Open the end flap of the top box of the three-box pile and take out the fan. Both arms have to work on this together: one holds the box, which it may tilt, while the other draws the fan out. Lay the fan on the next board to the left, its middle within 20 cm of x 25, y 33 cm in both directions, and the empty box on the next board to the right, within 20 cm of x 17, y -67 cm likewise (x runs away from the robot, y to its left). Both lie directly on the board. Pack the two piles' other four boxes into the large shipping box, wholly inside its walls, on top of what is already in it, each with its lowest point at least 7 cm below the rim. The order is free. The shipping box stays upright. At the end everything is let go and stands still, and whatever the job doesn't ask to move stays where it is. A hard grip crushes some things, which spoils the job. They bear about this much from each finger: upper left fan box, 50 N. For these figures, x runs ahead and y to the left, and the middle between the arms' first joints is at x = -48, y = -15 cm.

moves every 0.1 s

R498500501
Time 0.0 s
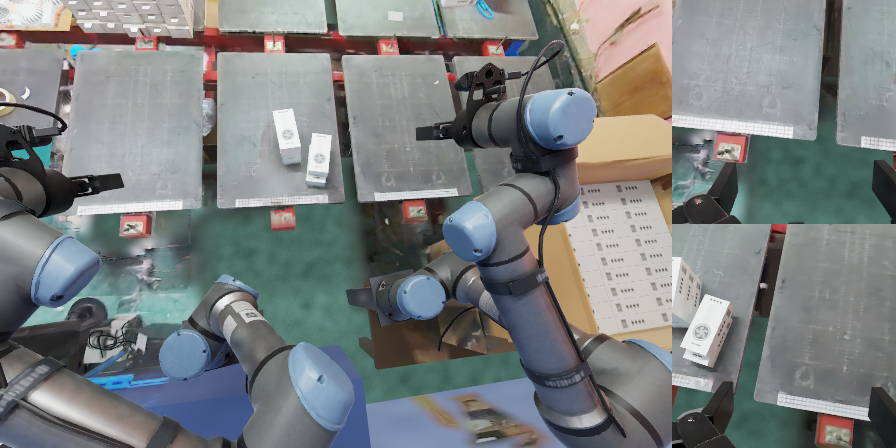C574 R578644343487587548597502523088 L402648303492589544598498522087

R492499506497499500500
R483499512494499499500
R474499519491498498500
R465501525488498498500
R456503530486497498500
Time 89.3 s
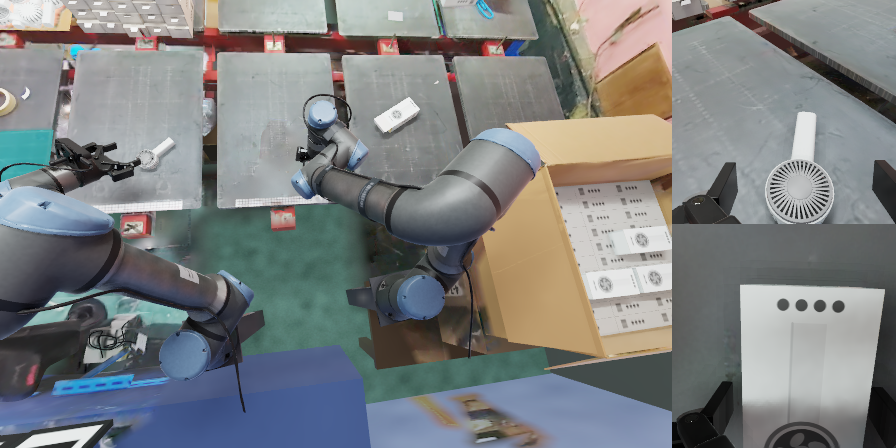C574 R515746364500600500600500495088 L367724359545555571584500446088

R501500500500500499460
R501500500500500500460
R500500500500500500460
R500498498500500500460
R500499499500500500460
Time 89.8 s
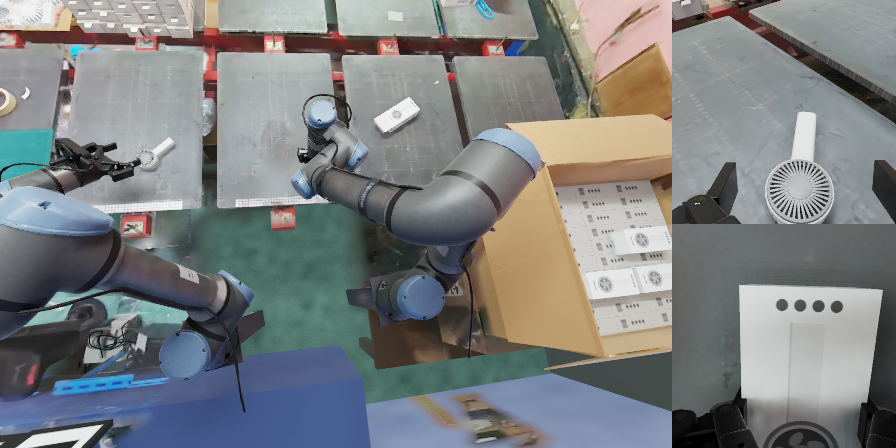C574 R515745363501600500600499495063 L367724359545555571584500446088

R500493499500500500460
R500491500
R500488500
R500488500
R500488500
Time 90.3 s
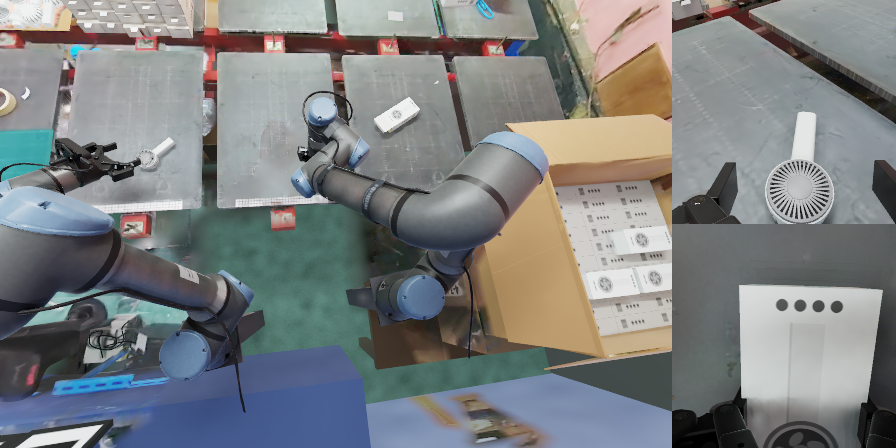C574 R515742363501600499600499495063 L367724359545555571584500446088

R499488501
R499492501
R499496501
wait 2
R502497503
R510489511500502501490
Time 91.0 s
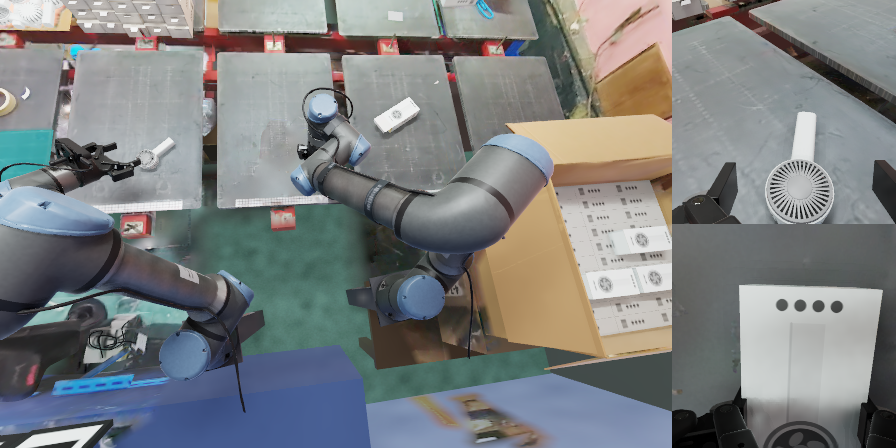C574 R515738364501600500600499494063 L367724359545555571584500446088

R522478523500505500490
R536465535500509500490
R550454544500512500490
R567442548500514500490
R583432548500516500490
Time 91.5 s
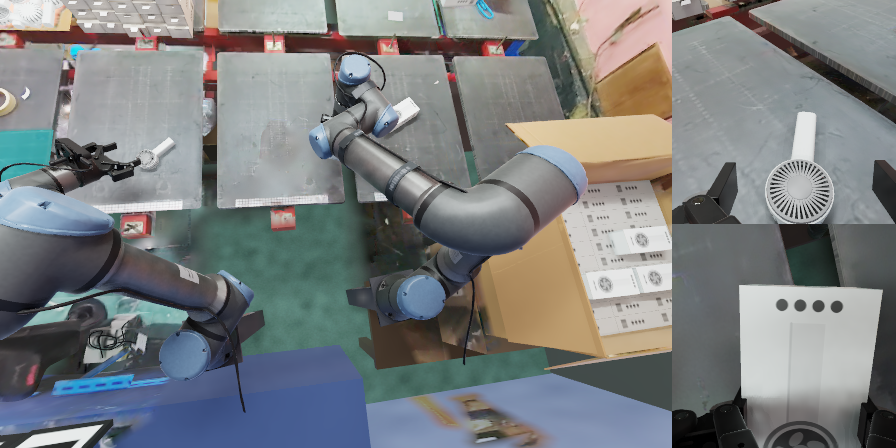C574 R537719381501600499598499478063 L367724359545555571584500446088

R599421543500518500490
R614412533501520500490
R626404518500521500490
R583438506500514500490
R587435494500514501490
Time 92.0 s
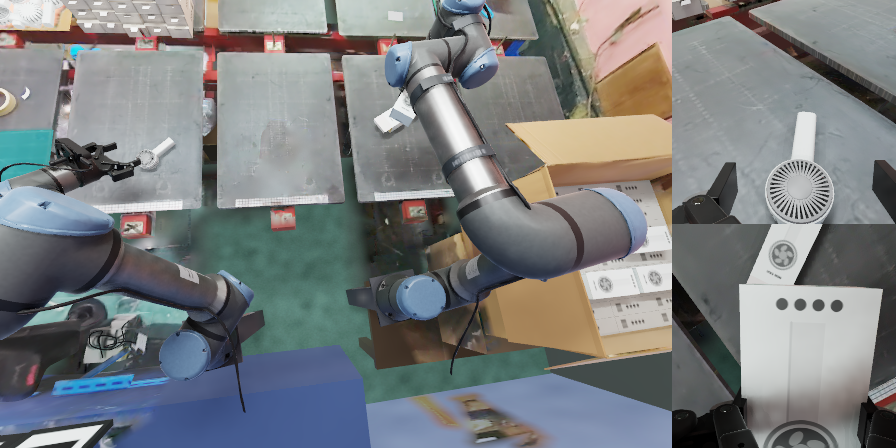C574 R582684392500600499588499453063 L367724359545555571584500446088

R602425478500517500490
R590432481501515500490
R586434466500515500490
R592426447500516500490
R581434452500514500490
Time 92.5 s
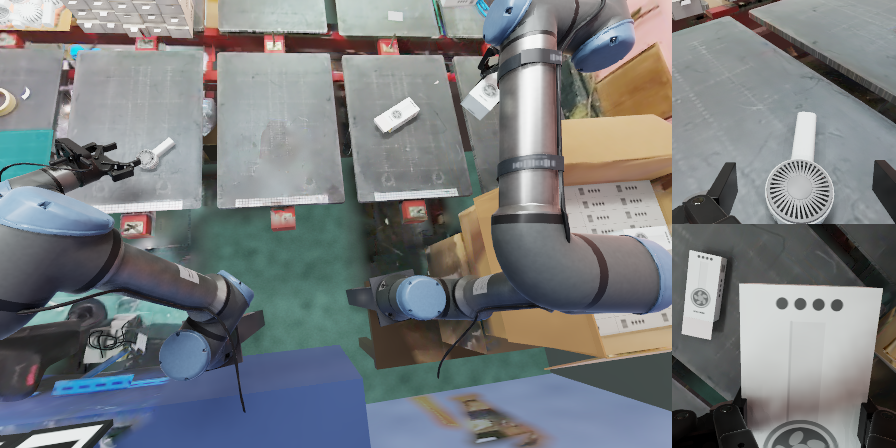C574 R627649376500600500572500431063 L367724359545555571584500446088

R570438442500514500490
R570433425500516500490
R561441434501514500490
R546448429500512500490
R541447418500514500490
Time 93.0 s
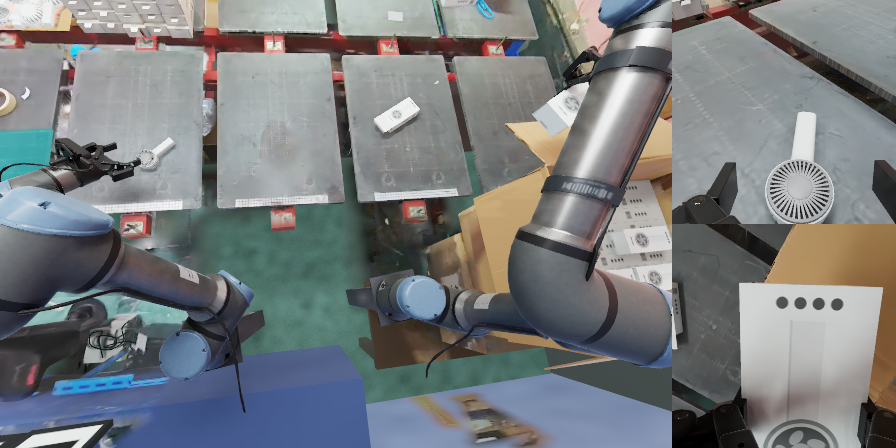C574 R652623347500600500556500417063 L367724359545555571584500446088

R547431389500518500490
R529442398500516500490
R516453410500513500490
R507464426500511500490
R502475445500508500490
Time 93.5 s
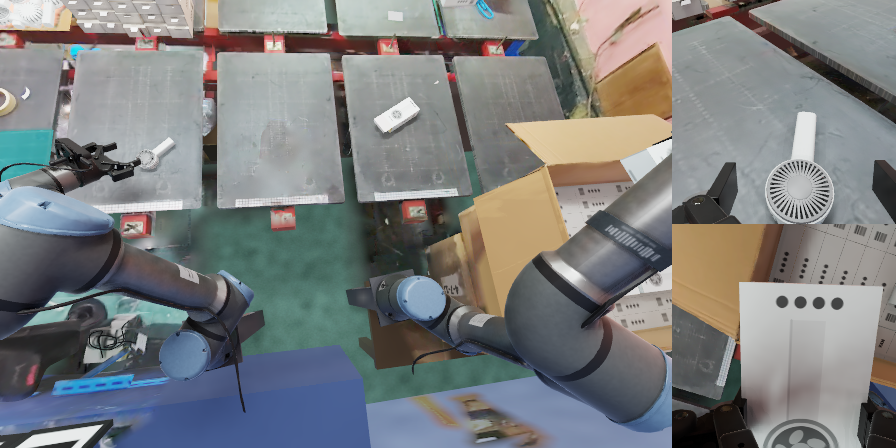C574 R663600305500600500536500407063 L367724359545555571584500446088

R500485466500505500490
R500494485
R500498496
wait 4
R504504502
R512513505500501500490
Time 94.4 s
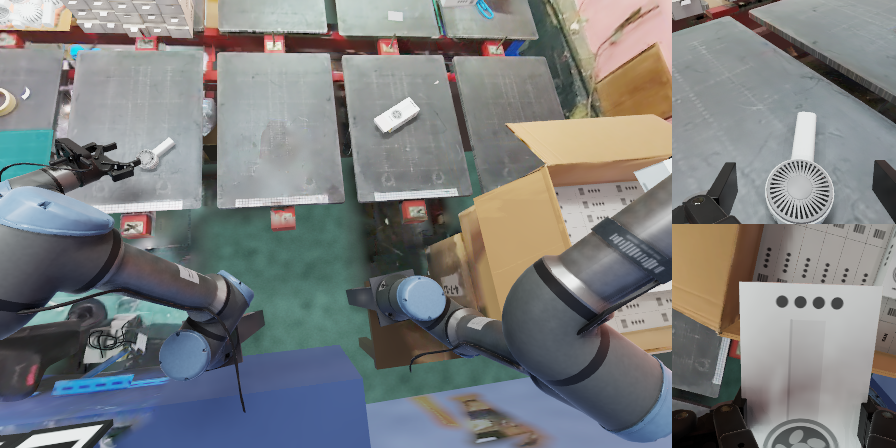C574 R664598299500600500533500406063 L367724359545555571584500446088

R524527508500503500490
R536541510500504500490
R545555509500505500490
R552567505500506500490
R554578497500507501490
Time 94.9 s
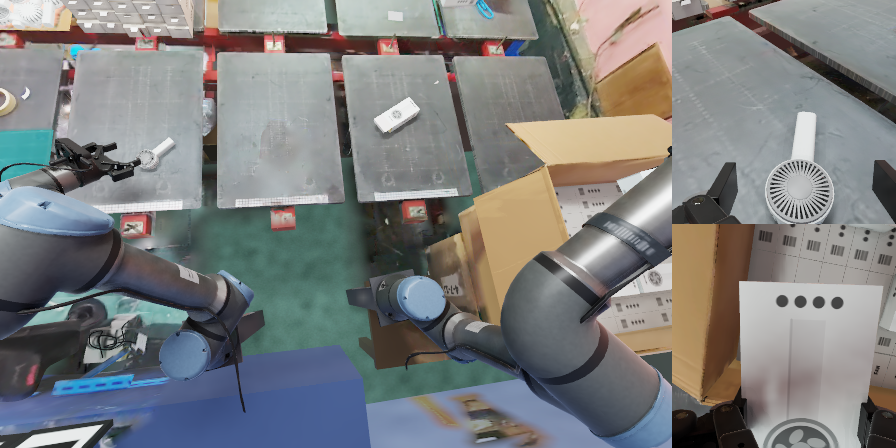C574 R682621302500600500526500403063 L367724359545555571584500446088

R553585489500507501490
R548590481500507500490
R541590474500506500490
R532586468500506500490
R524579466500505500490
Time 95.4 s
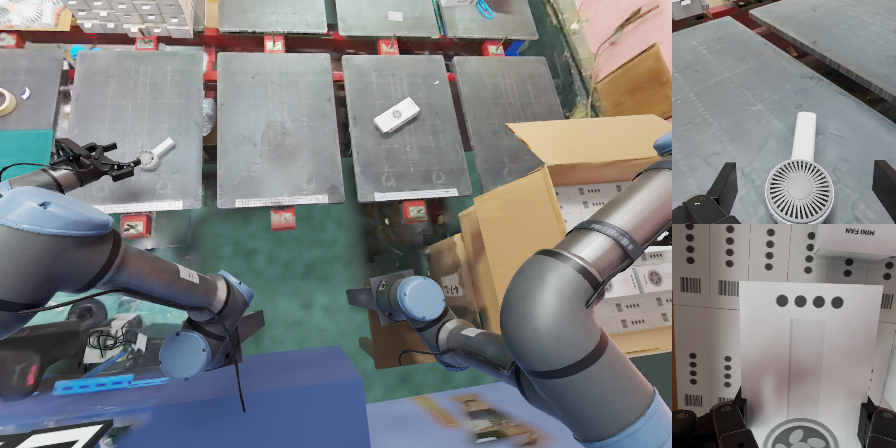C574 R702660292500600500516500401063 L367724359545555571584500446088

R516567469500505500490
R510551474500504500490
R504531484
R501514493
R500504498
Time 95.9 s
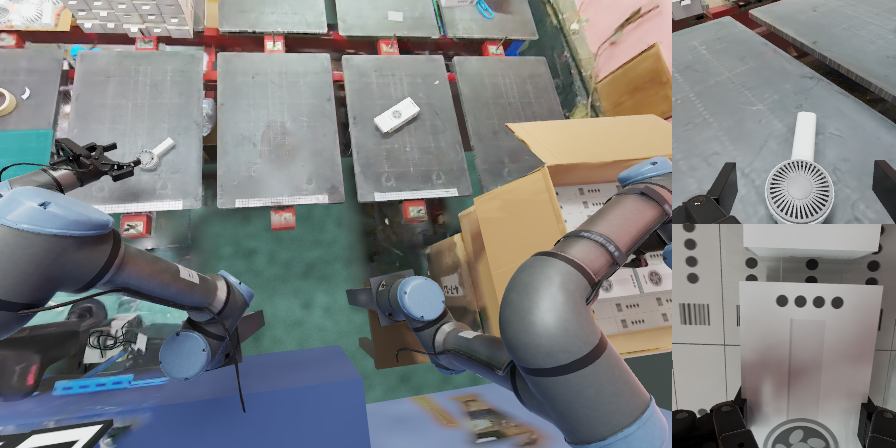C574 R705678284500600500512500401063 L367724359545555571584500446088

hold
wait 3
R500504500
R500507500
R500507500
R500505500
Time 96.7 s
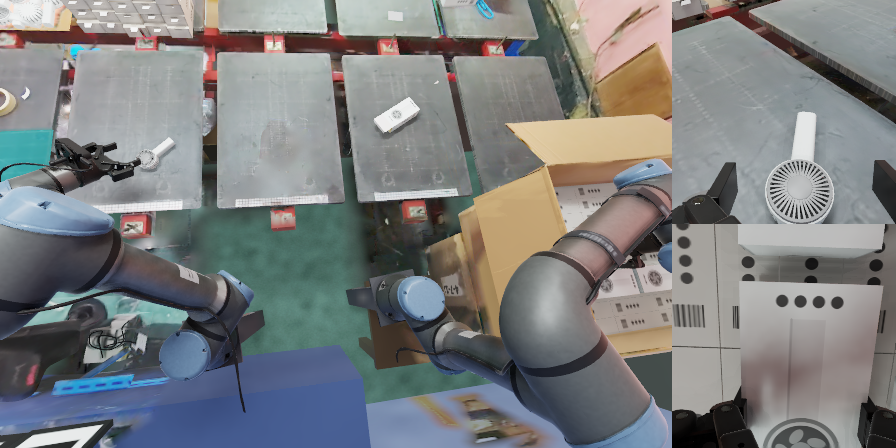C574 R705680283500600500512500401063 L367724359545555571584500446088

R500502500500500501526
R500501500500500501526
R500499500500500500526
R500499501500500500521
R500487501500500500508
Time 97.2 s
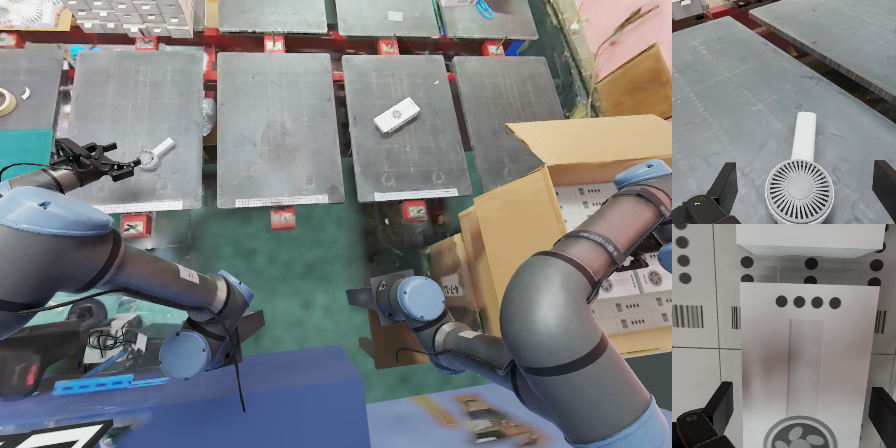C574 R705680283500600500512500401088 L367724359545555571584500446088

R499476501
R500459501
R500450500
R500443500
R500442500
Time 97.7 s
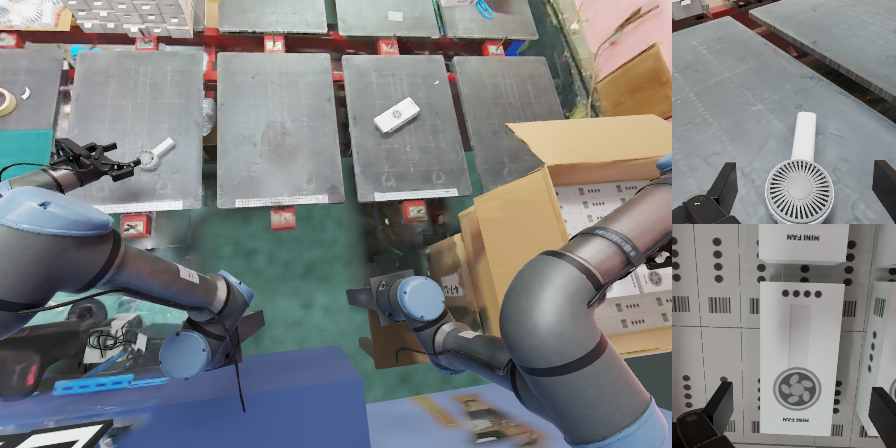C574 R705660283499600500512500401088 L367724359545555571584500446088

R500444501
R500446501
R500457500
R500467500
R500484501
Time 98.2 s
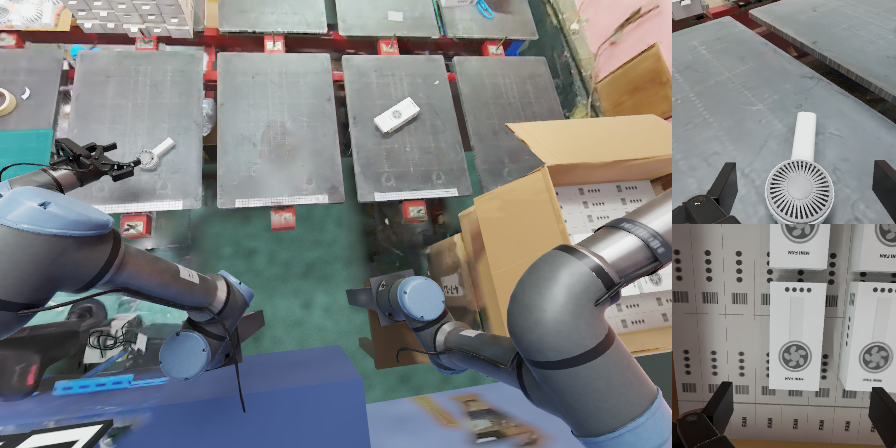C574 R705639283499600500512500401088 L367724359545555571584500446088

R500493501
hold
hold
hold
hold
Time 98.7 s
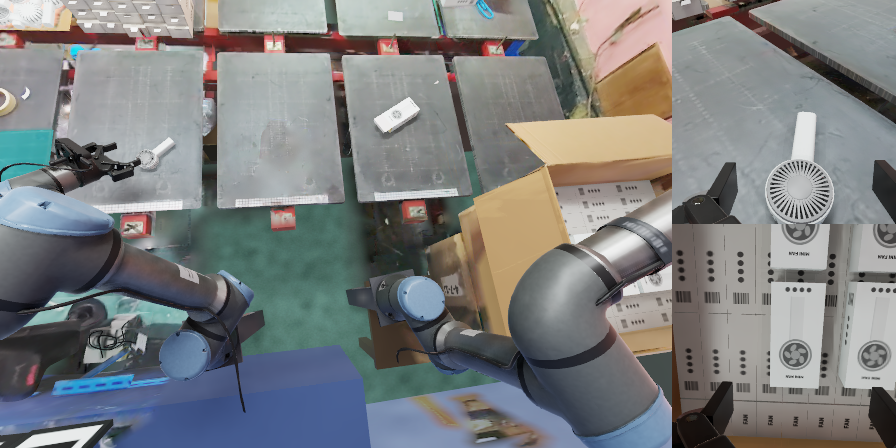C574 R705638283499600500512500401088 L367724359545555571584500446088

hold
hold
hold
hold
hold
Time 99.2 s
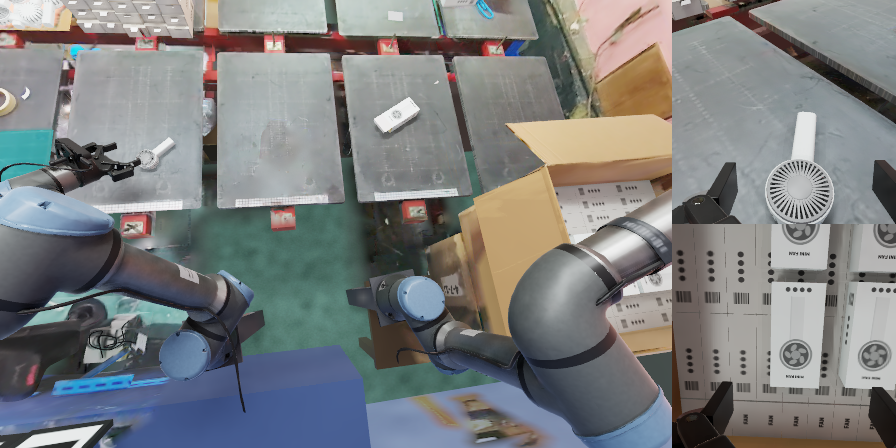C574 R705638284499600500512500401088 L367724359545555571584500446088

hold
hold
hold
hold
hold
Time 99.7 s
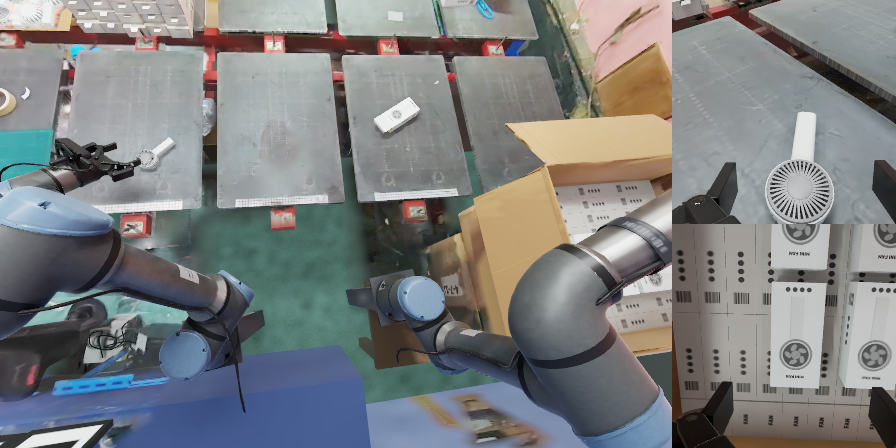C574 R705638284499600500512500401088 L367724359545555571584500446088

done
